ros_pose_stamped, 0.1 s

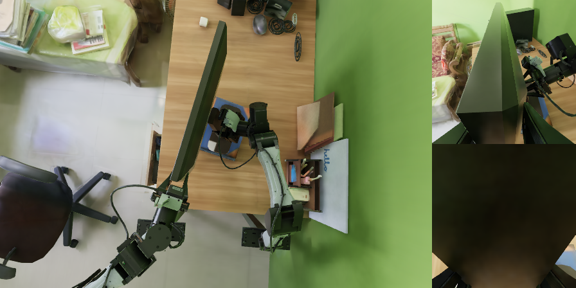R 449 14 198, 18 85 -49, 97 -24 -6, 59. L 249 110 420, 94 -20 -26, -23 -97 -9, 37. Camera 255 9 1111, 13 1 -99, 7 -100 0
right_pose: {position: {x: 0.4486, y: 0.0140, z: 0.1979}, orientation: {x: -0.688, y: -0.520, z: -0.383, w: 0.332}}
right_gripper: {position: 0.0586}
left_pose: {position: {x: 0.2487, y: 0.1105, z: 0.4202}, orientation: {x: 0.786, y: -0.119, z: 0.606, w: 0.036}}
left_gripper: {position: 0.0369}

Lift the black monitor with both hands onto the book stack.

right_pose: {position: {x: 0.4797, y: 0.0088, z: 0.2013}, orientation: {x: -0.663, y: -0.518, z: -0.436, w: 0.319}}
right_gripper: {position: 0.0178}
left_pose: {position: {x: 0.2390, y: 0.1296, z: 0.4422}, orientation: {x: 0.767, y: -0.092, z: 0.634, w: 0.039}}
left_gripper: {position: 0.0000}
